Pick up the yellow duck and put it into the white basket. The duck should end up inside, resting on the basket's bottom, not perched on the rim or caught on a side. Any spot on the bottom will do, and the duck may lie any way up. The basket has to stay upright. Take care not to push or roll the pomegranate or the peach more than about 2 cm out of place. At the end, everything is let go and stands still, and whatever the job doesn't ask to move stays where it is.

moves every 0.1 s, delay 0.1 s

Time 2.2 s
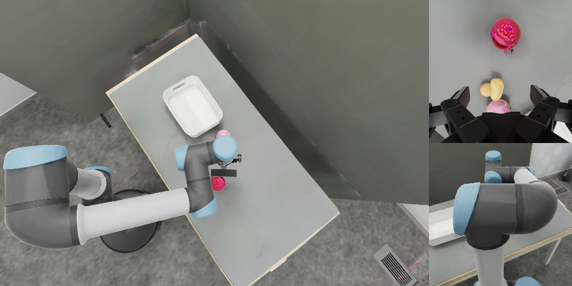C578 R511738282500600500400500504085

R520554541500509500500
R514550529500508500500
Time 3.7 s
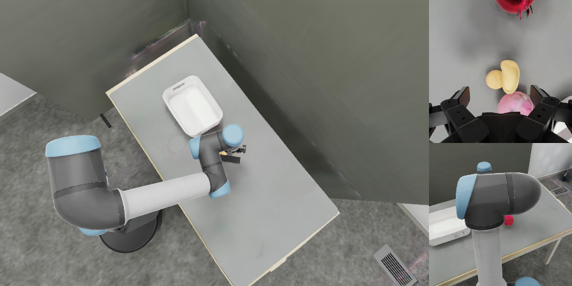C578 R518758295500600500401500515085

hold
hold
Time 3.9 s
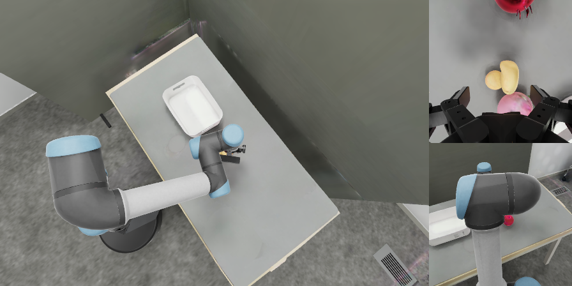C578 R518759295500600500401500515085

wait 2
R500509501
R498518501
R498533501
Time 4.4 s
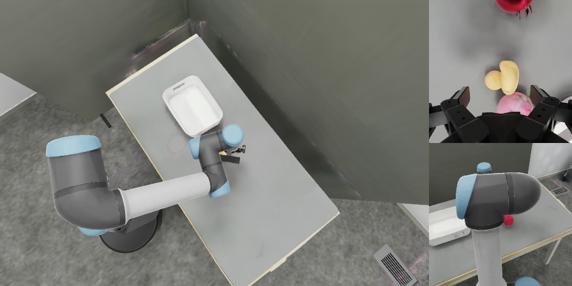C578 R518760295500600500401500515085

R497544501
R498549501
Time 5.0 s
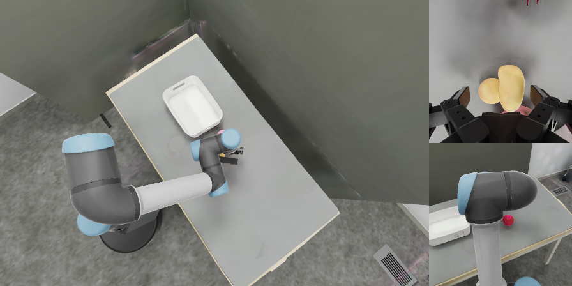C578 R517775296500600500401500515085

R500518500
R500511500500501500460
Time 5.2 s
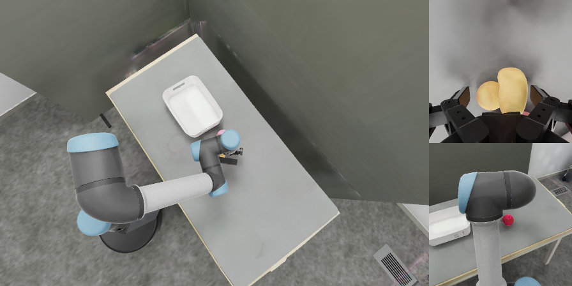C578 R517777296500600500401500515085

R500506500500501500460
R500501500500501500460
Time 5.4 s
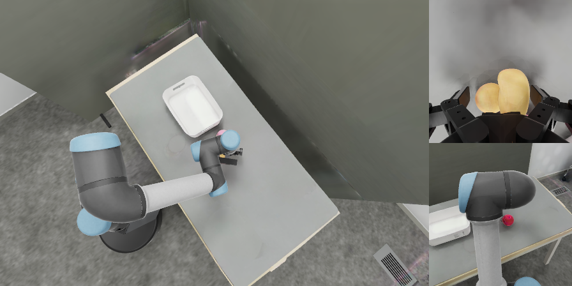C578 R517779296500600500401500515085

R500498500
R500497500500500500460
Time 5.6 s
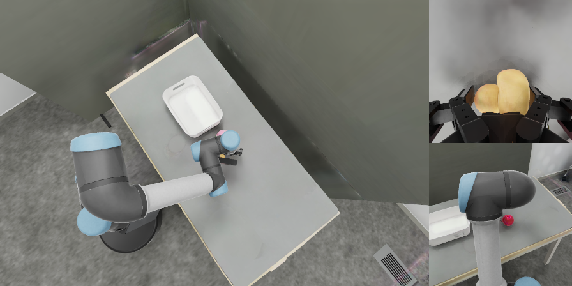C578 R517779296500600500401500516059

R500496500500500500460
R500496500500500500460
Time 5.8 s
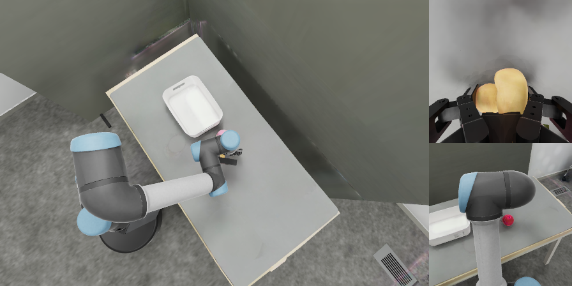C578 R517779296500600500401500516058

R500496500500500500460
R500496500
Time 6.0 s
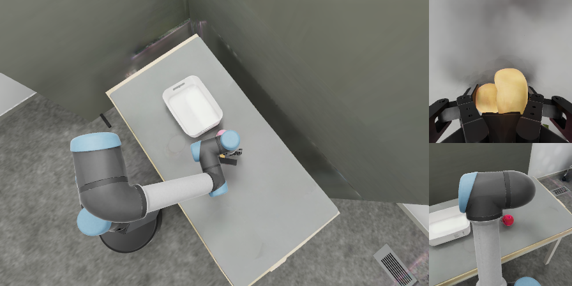C578 R517779296500600500401500516058

R500496500
R501496500
R501497500
R501498500
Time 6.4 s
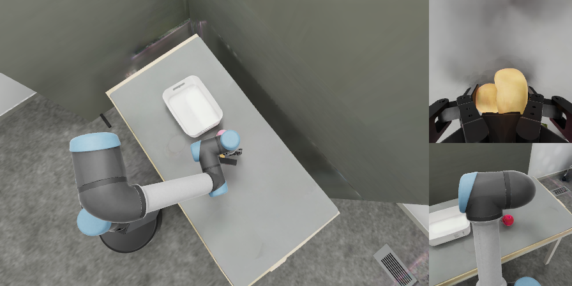C578 R517778296500600500401500516058

hold
hold
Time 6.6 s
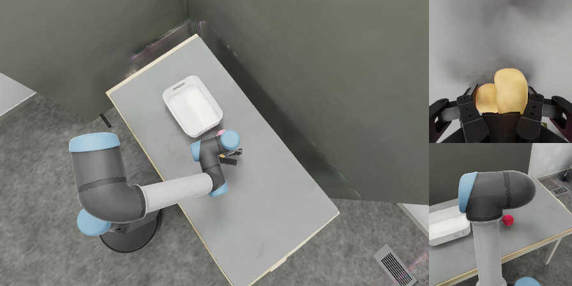C578 R517778296500600500401500516058

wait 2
R500491500
R500481500
R500460500
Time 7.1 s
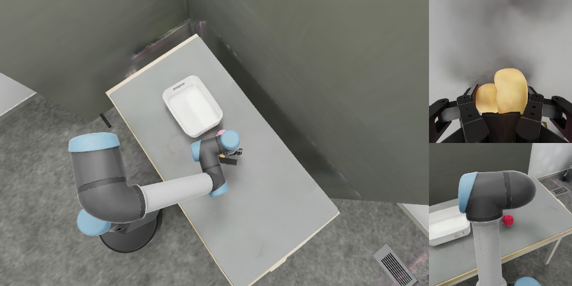C578 R517777296500600500401500516058

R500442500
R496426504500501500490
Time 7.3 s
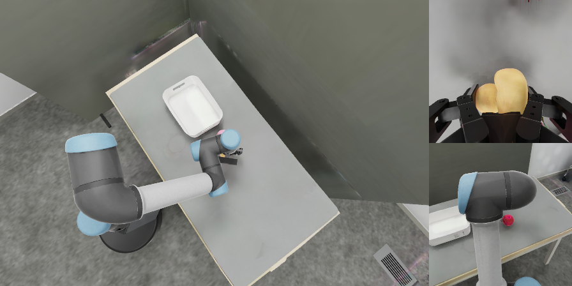C578 R517772296500600500401500516057

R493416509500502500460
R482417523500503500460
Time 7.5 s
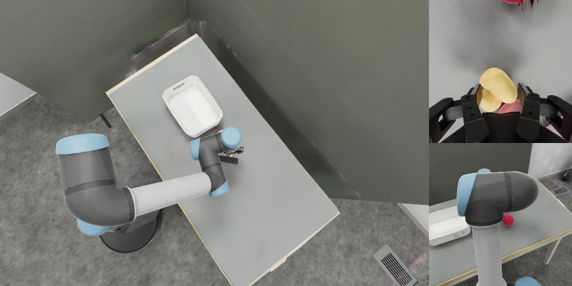C578 R517763296500600500401500516045

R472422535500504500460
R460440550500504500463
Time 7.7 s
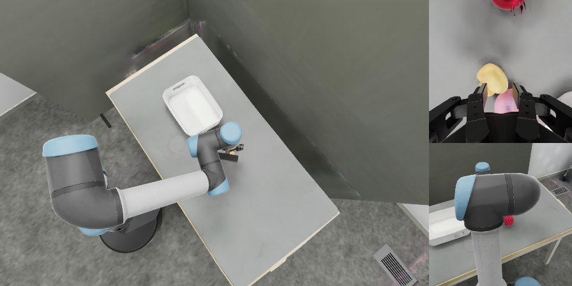C578 R515753299500600500402500517021

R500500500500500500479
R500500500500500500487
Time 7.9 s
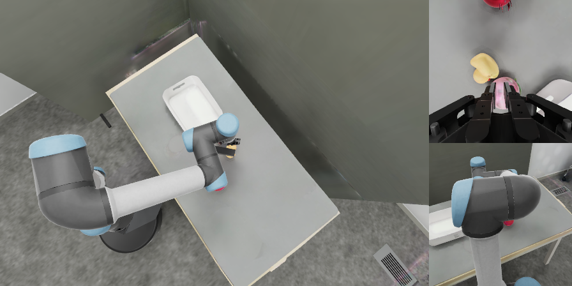C578 R511746304500600500402500519006

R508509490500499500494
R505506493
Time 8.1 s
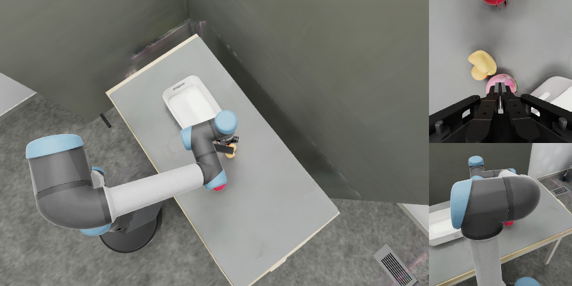C578 R513747303501600500402501518001

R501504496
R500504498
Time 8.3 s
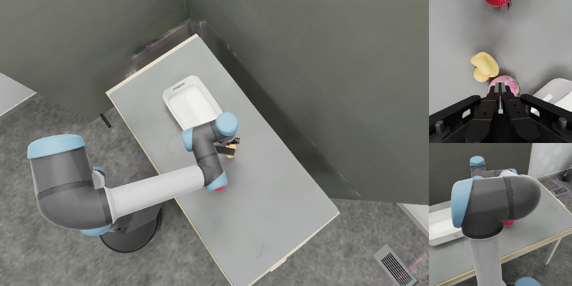C578 R513747302501600500402501518001

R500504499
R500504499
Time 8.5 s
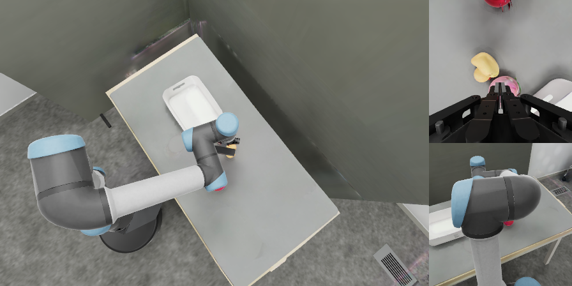C578 R513748302501600500402501518001

R500503499
R500502499
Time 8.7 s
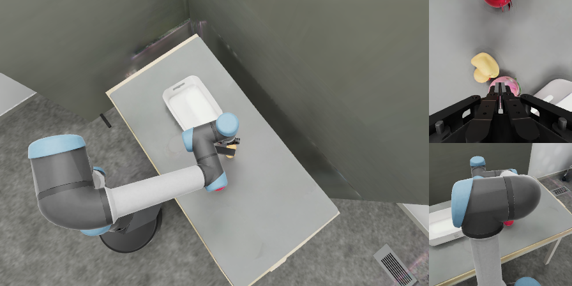C578 R513748302501600500402501518001

R499501500
hold
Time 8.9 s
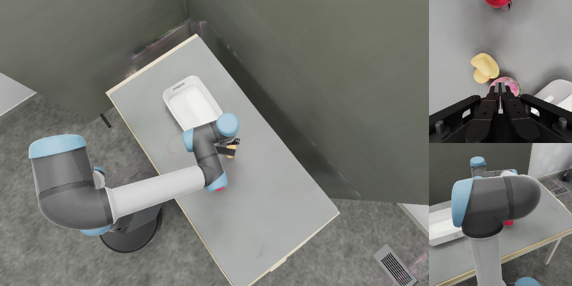C578 R513748302500600500402500518001

hold
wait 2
R507503499500493500540
